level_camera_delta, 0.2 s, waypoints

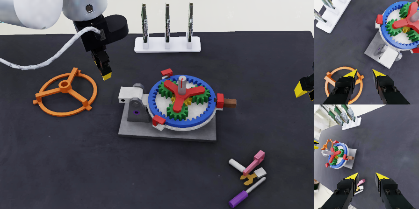R 318 517 476, -42 89 19, 91 40 12, 39. L -160 552 606, 6 100 4, 44 2 -90, 35. Camera 686, -2 75 66, 100 3 0

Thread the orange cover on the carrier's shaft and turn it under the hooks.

R500500500500500500501 L469506511499506501506
